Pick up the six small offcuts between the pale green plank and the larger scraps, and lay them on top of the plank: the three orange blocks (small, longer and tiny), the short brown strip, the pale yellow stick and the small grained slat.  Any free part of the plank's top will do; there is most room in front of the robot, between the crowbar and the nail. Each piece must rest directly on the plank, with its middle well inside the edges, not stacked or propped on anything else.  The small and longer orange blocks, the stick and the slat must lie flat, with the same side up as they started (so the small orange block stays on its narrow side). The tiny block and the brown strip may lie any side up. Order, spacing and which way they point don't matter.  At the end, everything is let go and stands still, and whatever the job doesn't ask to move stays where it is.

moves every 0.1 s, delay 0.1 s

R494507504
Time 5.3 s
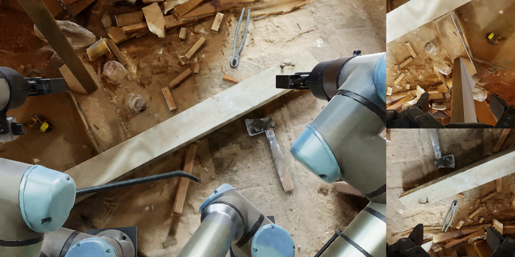C571 R564644332498587549400501493088 L418643325496587550400500492087

R487514508499499500500
R474529516497498499500
R466538521495498499500
R458547525494497499463
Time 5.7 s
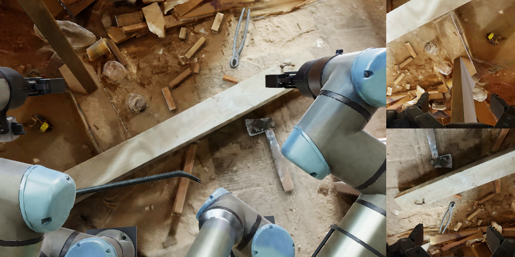C571 R556653337498589546400502491088 L418643325496587550400500492087

R456549526493497499463
R454551527492496499463
R454551528491496499478
R454551528491495499493
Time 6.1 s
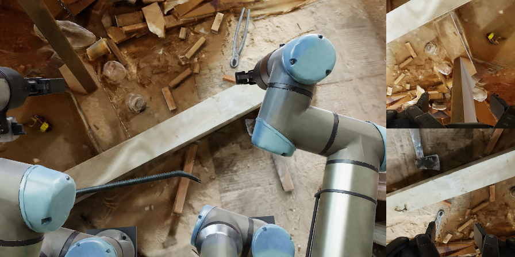C571 R542668346497592539401502487054 L418643325496587550400500492087

R454551527490495498500
R454550527490495498500
R454549528490495498500
R454549528490494498500
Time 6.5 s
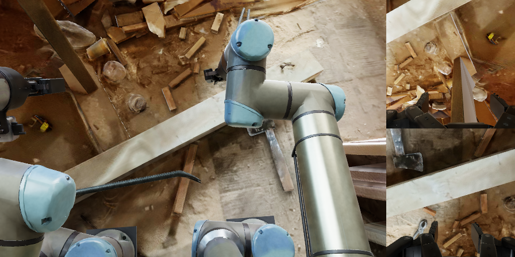C571 R525687356497596526402502481050 L418643325496587550400500492087

R454549528490494498500
R455550528490495498500
R455550528491495498500
R455551528491495498500
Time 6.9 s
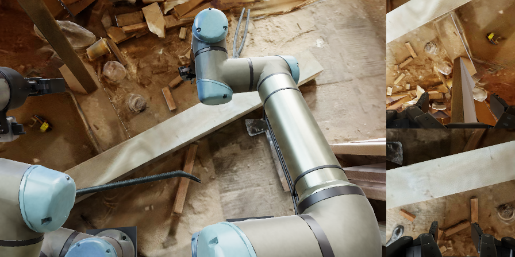C571 R508706366498599513404502474050 L418643325496587550400500492087

R455551527491495499500
R457554526491496499500
R459556524492496499500
R464558520493497498500
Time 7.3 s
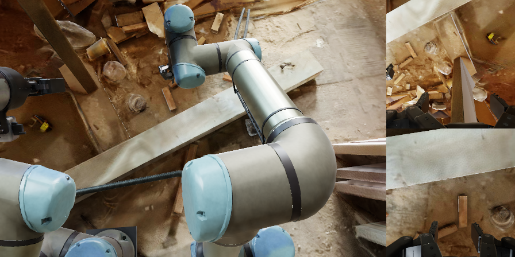C571 R490727377500600501406500467050 L418643325496587550400500492087

R469558517494497499500
R481552510496498499500
R491546504
R498526500
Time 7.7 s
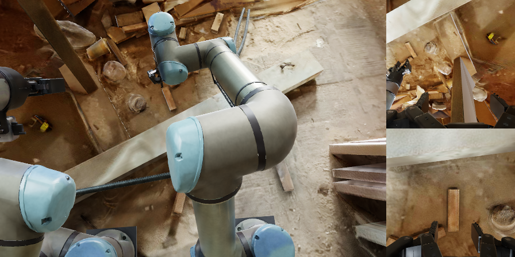C571 R482745381501600495406499465050 L418643325496587550400500492087

R499512499
hold
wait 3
R500509500
R500518500
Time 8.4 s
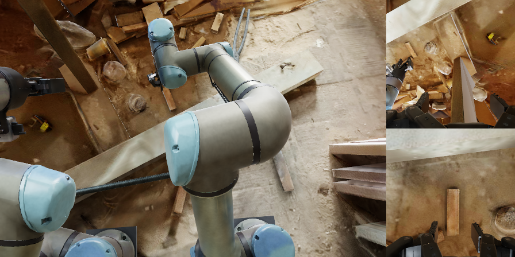C571 R481750381501600495407499465050 L418643325496587550400500492087

R500534499
R499545498
R499549498
R499545498
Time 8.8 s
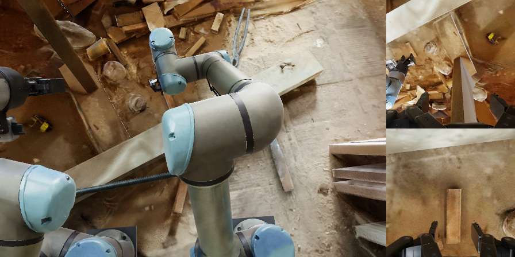C571 R481762381501600495407499465050 L418643325496587550400500492087

R500535498
R501528498
R501518498
R501513498
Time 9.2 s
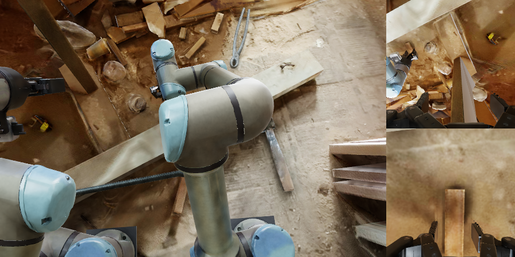C571 R481774380501600495407499465050 L418643325496587550400500492087

R500506499500500500488
R500503499500500500488
R500501499500500500460
R501500500500500500461
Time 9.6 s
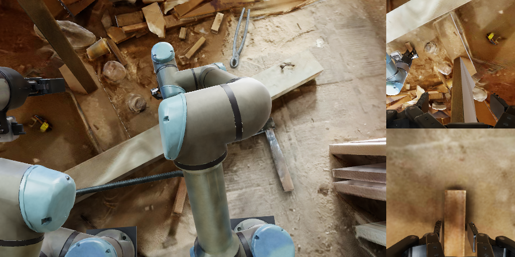C571 R481776380501600495407499464038 L418643325496587550400500492087

R501500500500500500462
R501500499500500500471
R500500499500500500472
R500500499500500500472
R501490500
R501480500
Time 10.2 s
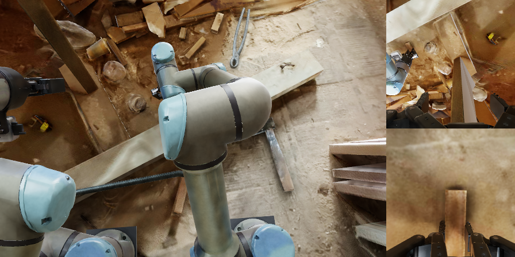C571 R481776380501600495407499464028 L418643325496587550400500492087

R500459501501503500490
R500446502501507500490
R500433495502513499490
R501431488502516499490
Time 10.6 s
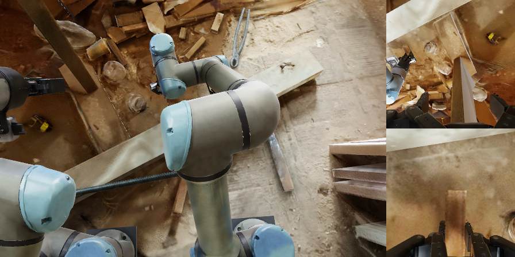C571 R481762380501600495405500470028 L418643325496587550400500492087

R502437470503520499490
R504446457502521500490
R505464441502522499490
R506476435502522499490
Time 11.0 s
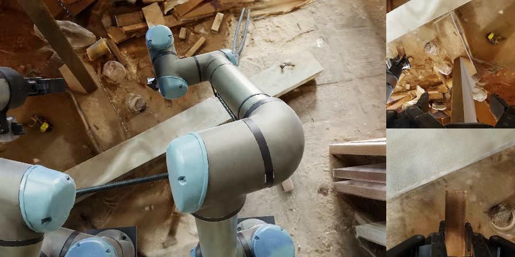C571 R482740368501600498400501494028 L418643325496587550400500492087

R506491431503520499490
R507497433503519500490
R506506442502514500490
R505511451501511500490
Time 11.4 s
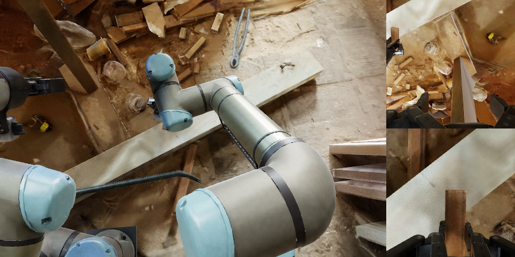C571 R485737341502600500403502522028 L418643325496587550400500492087

R503516470501505500490
R502519483
R500516495
R500513497
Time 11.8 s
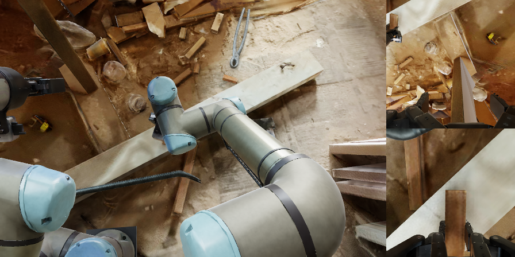C571 R486743333502600501404502526028 L418643325496587550400500492087

R500506499
R501503499
hold
hold
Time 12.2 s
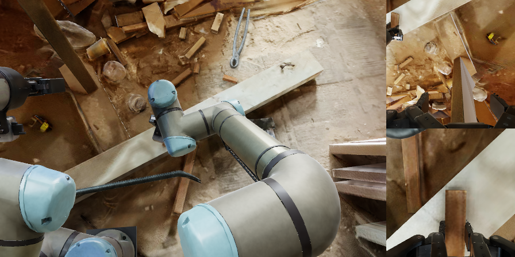C571 R486745333502600501404502526028 L418643325496587550400500492087

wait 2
R500499500500500500518
R500499500500500500517
R500499500500500500517
R500500500500500500512
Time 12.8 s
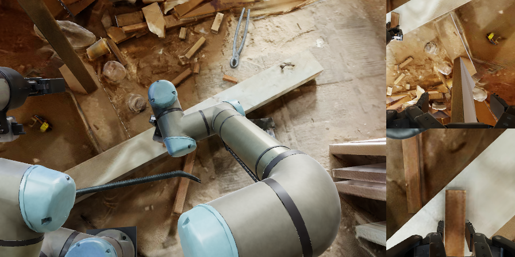C571 R486745333502600501404502526045 L418643325496587550400500492087

hold
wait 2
R500489502
R500478504
R500473528501504499500
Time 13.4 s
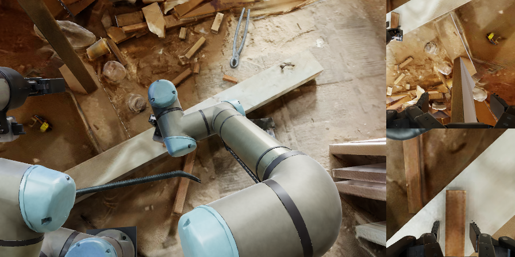C571 R486743333502600501404502526045 L418643325496587550400500492087

R502479549502508498500
R503494570504515497500
R504506573504518497500
R504515577505521496500
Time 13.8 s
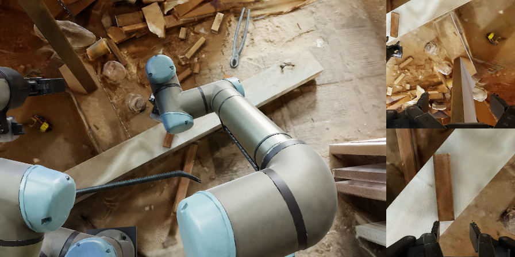C571 R486737351505600504408503538045 L418643325496587550400500492087

R505516577506522496500
R505519575506523495500
R505520575506523496500
R504526571505520496500
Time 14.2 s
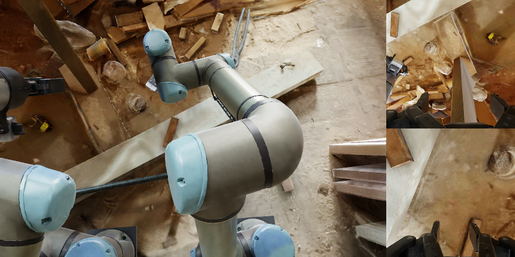C571 R488743379512599509422504563045 L418643325496587550400500492087

R505530567504518497500
R505535546503512497500
R505538529502509498500
R503526510501503499500
